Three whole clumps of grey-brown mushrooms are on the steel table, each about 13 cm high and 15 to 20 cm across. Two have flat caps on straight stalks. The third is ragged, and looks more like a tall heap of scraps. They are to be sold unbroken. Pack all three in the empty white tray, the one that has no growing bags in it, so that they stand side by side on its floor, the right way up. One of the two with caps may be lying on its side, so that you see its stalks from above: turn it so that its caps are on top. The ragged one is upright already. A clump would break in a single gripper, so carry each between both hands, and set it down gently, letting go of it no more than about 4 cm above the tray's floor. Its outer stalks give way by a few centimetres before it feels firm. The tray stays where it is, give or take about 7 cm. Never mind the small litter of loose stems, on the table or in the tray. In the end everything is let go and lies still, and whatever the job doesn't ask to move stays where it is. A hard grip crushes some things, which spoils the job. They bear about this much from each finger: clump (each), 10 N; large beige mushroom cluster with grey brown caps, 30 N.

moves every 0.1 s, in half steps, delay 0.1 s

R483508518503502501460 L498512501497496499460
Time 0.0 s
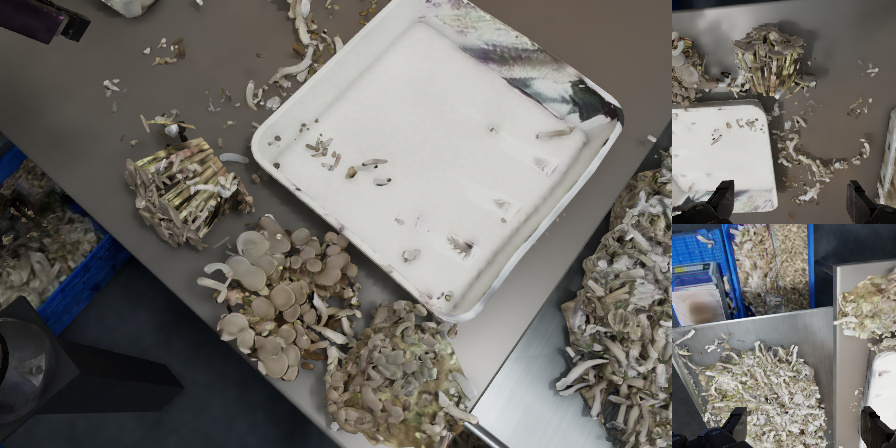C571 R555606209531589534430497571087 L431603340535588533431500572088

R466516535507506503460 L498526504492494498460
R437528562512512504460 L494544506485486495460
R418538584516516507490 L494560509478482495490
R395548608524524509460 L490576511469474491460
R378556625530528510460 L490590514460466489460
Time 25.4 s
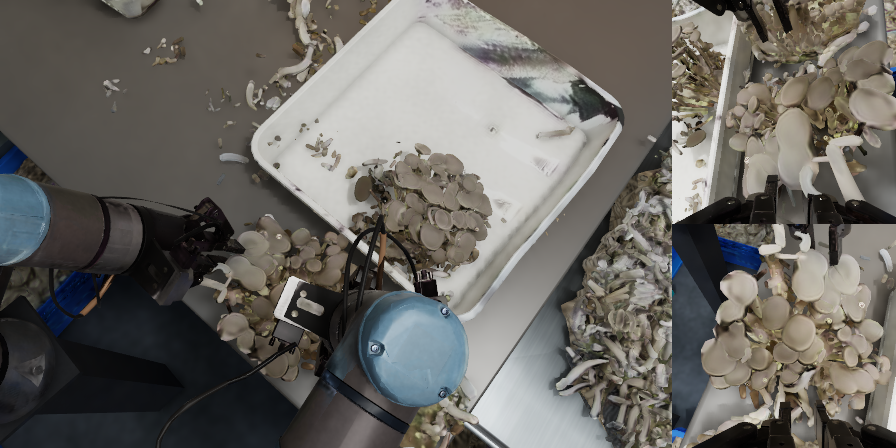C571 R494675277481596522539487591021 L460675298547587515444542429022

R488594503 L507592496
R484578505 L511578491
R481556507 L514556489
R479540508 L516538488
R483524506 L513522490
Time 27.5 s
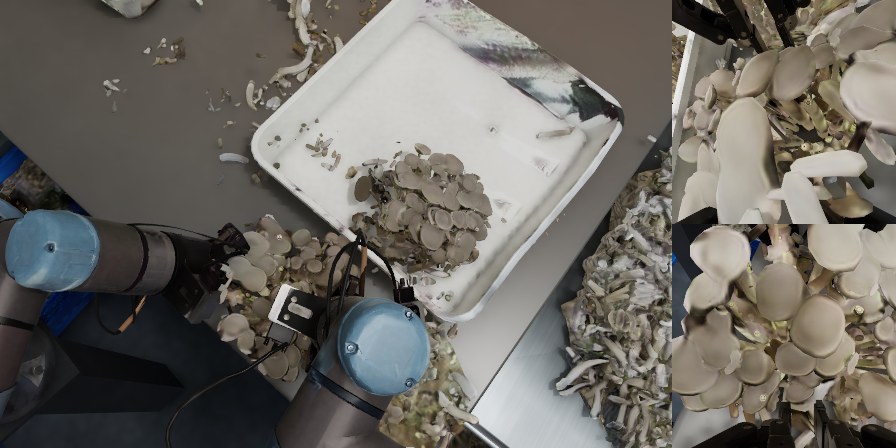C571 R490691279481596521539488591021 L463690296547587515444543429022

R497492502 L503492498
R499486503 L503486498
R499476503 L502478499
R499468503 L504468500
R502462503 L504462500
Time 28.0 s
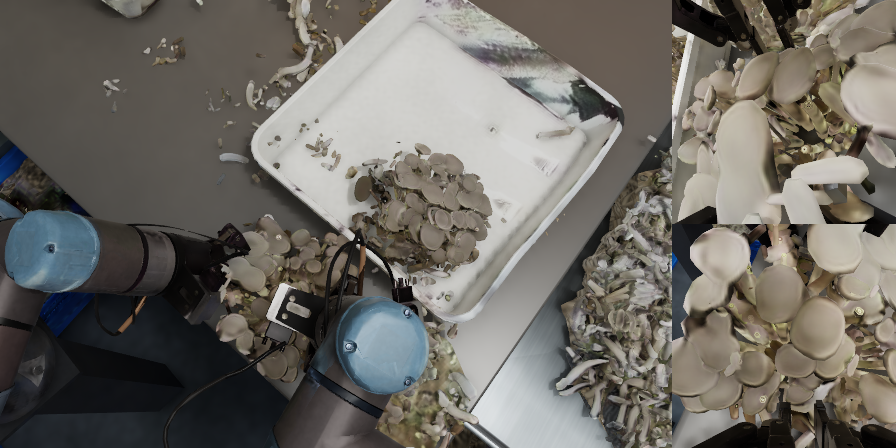C571 R490690279481596521539488591021 L463689296547587515443542429022

R501460502 L504460500
R501466502 L504468500
R501476502 L504476500
R501484502 L503484501
R502490503 L503490501
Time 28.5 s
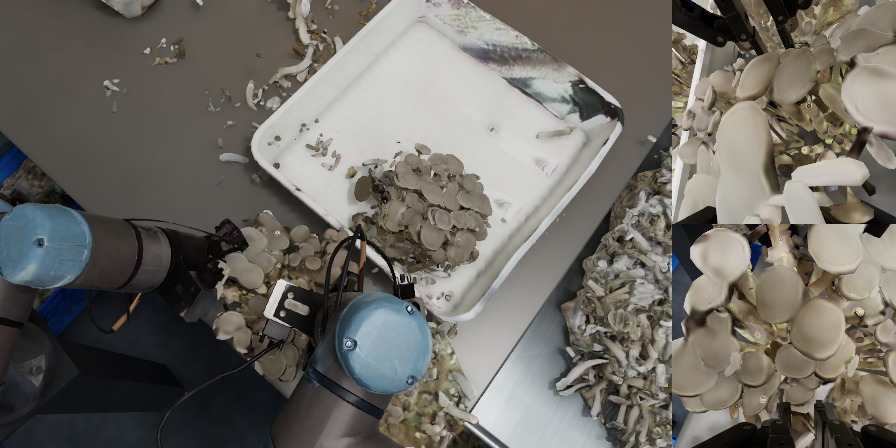C571 R490685279481596521539488591021 L463685296547587515443542429022

R502492503 L503492501
R502494503 L504494500
R502494503 L504494500
R502494503 L504496500
R502478503 L503480501
R502464503 L503464501
R501440502 L503442501
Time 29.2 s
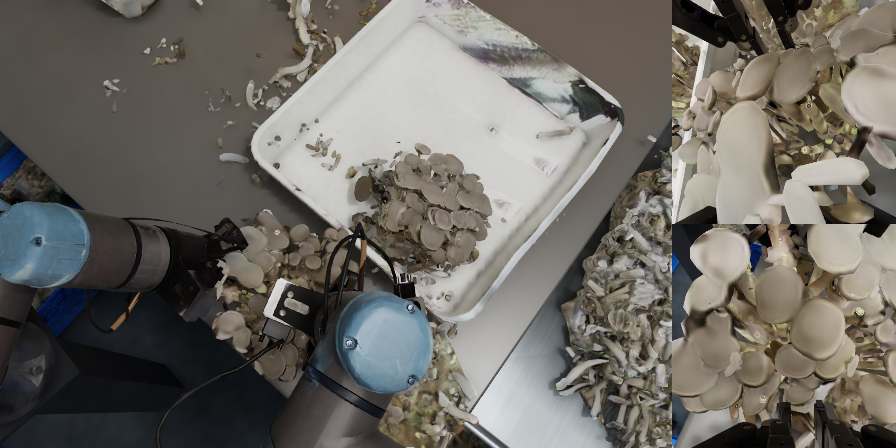C571 R490684279481596521539488591021 L463684296547587515443542429022

R501422502 L503424501
R501402502 L503402501
R501386502 L503388501
R504368507 L503368505
R505354511 L505354508
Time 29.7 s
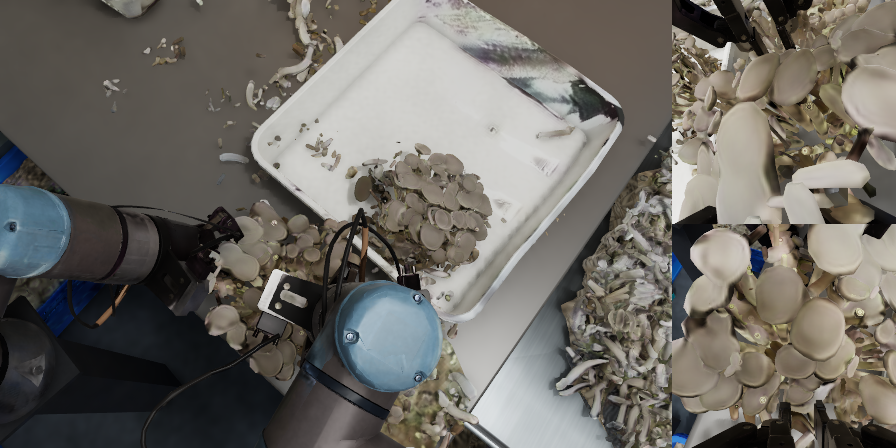C571 R490673279481596521539488591021 L463673296547587515443542429022

R515342528 L514342527
R523334545500498500500 L521332541499498498500
R539342575500496500500 L536342569499496498500
R551354600500494500500 L549354594499494498500
R565386627500492500500 L562386619500492500500
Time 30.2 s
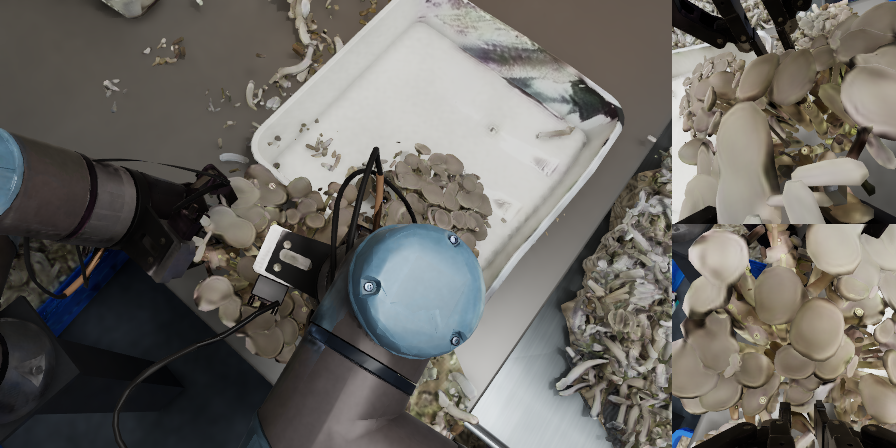C571 R493651284481596521538488592021 L466650300547587515444542429022

R575412647500490500500 L571412637500490500500
R580442660502488499500 L579442651500488500500
R585464668502488499500 L582464659500488500500
R589480673503486501500 L584480662499488498500
R588490676501486502500 L585490664501486497500
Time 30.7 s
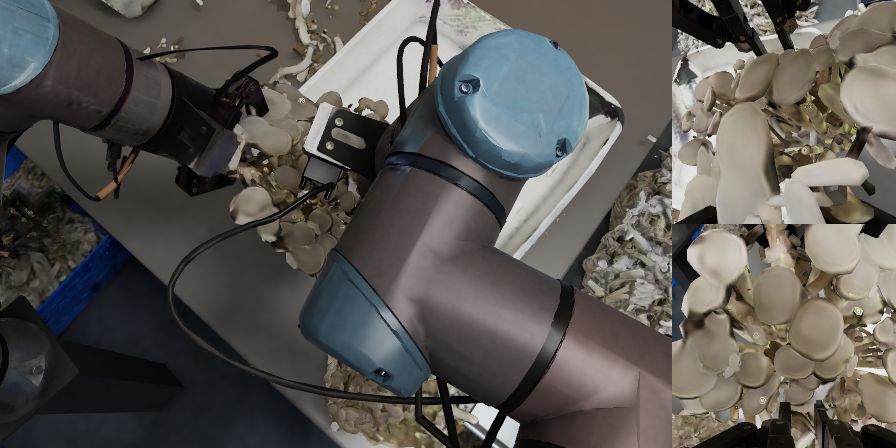C571 R504638305480596519534488593021 L476638320546587517448542426022

R589496678501486502500 L586496665501486497500
R589500678500486500500 L586500665501486497500
R588512676500486500500 L585512664500486500500
R587524674502484499500 L584524662500486500500
R581552664502484499500 L580550652500486500500
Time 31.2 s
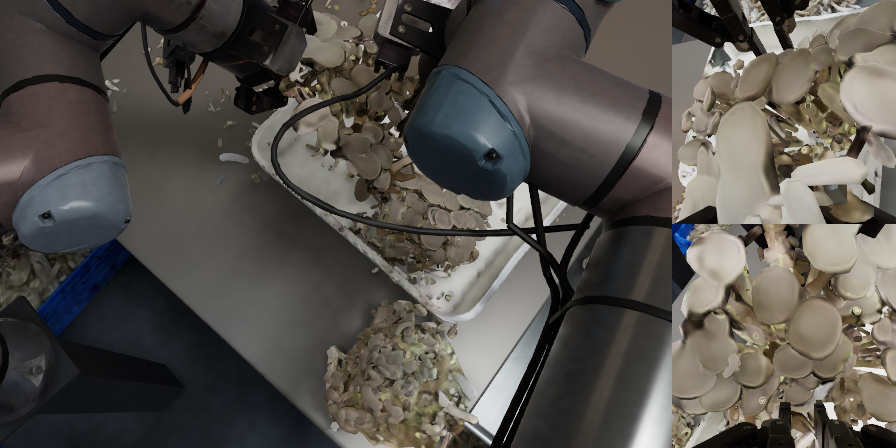C571 R518638332478596518527488596021 L489638344545587521453542422022

R577578655502484499500 L575576644500486500500
R564610630500486500500 L562608619500486500500
R551636609500486500500 L552634599499486498500
R537650578501488502500 L536648569499488498500
R523658556501488502500 L524656546501488497500
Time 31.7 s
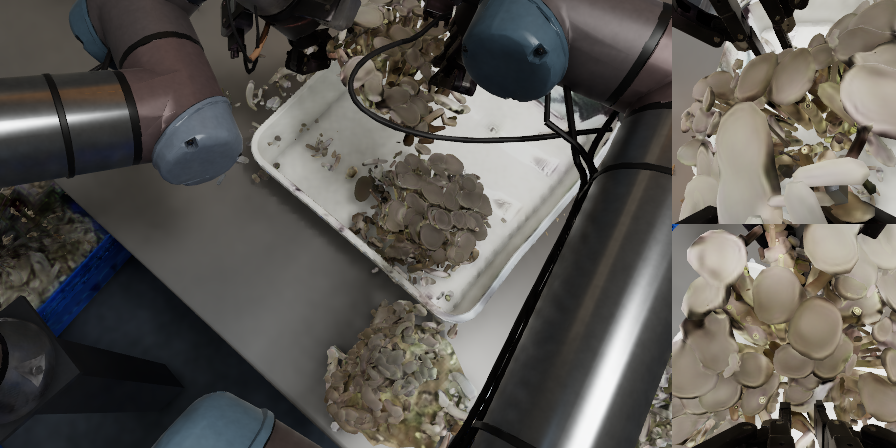C571 R529651353477596516520488597021 L499650364543587524459542419022

R513652537501490502500 L514650527502490499500
R506644522500490500500 L506644513502490499500
R501630513500492500500 L501630506500492500500
R500618507500494500500 L500618500500494500500
R499600506 L502600499
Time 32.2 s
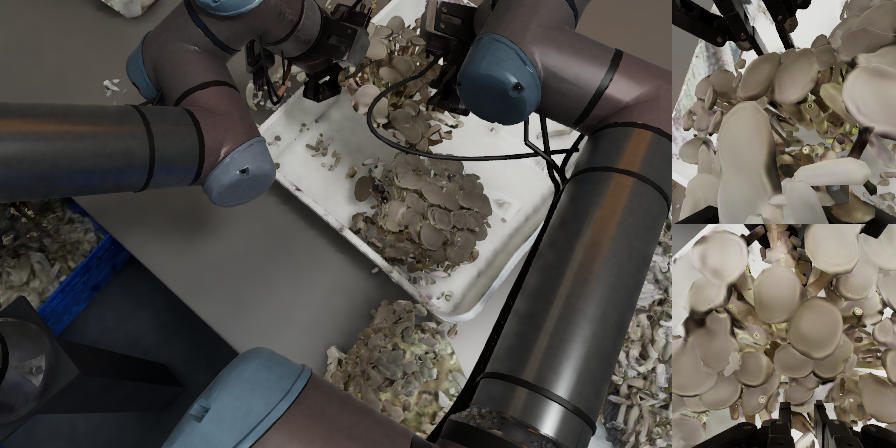C571 R532673359476596515515488598021 L501672368542587526463543417022

R499586503 L502586499
R499568503 L502568499
R499554503500496500500 L502554499500498500500
R499536503 L502536499
R498524501 L502522499
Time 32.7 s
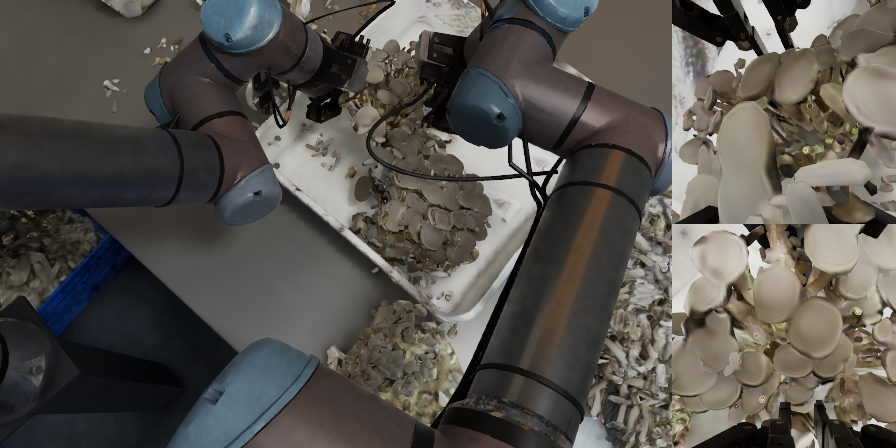C571 R532685359476596515513488598021 L501684368541587527464542417022

R498512501 L502512499
R498506501 L500506500
R498504501
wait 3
R503502501 L498500501
R506500499 L495500503
R513500499 L486500504
R521500496 L481500507
